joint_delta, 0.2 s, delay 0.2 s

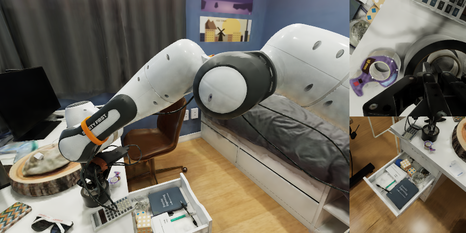R joints 39 61 4 -65 -4 126 12, 567 506 29, -1 -1 -100, -54 84 0, 7. Camera -15 442 526, 85 -38 -37, -42 -91 -3

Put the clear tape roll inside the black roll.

R504505497504497509502493
